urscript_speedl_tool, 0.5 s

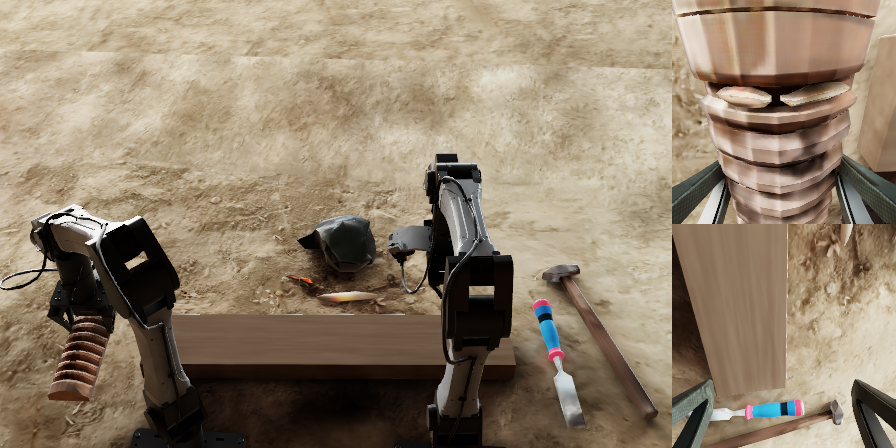R 194 1065 1108, 1 99 15, 1 -15 99, 98. L -459 1166 1068, 0 100 0, 100 0 -3, 72. Camera 1266, 0 65 76, 100 0 0

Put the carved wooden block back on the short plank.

speedl(in_tool([0.000, 0.000, 0.000, 0.00, 0.00, 0.00]), a=5) # right
rq_move(0) # right
speedl(in_tool([0.010, 0.121, -0.002, 0.01, 0.01, 0.65]), a=5) # left
rq_move(174) # left
